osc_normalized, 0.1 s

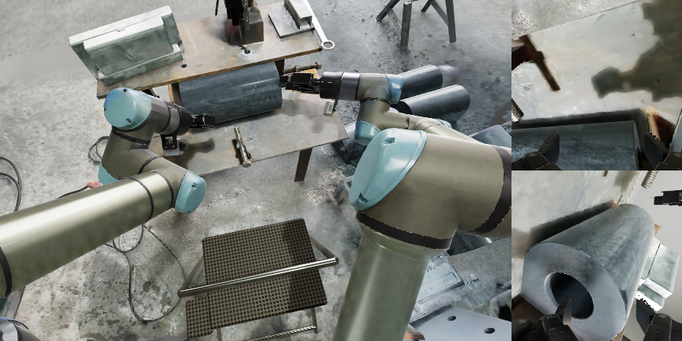R 817 -57 124, 24 95 -19, -48 28 83, 69. L 653 194 107, 51 -12 -85, -4 99 -16, 87. Camera 206 -56 730, 44 9 -89, 9 -99 -5

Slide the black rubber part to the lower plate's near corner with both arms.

[0.027, 0.023, 0.002, 0.000, 0.000, 0.000, -0.59, 0.000, 0.000, 0.000, 0.000, 0.000, 0.000, -1.00]
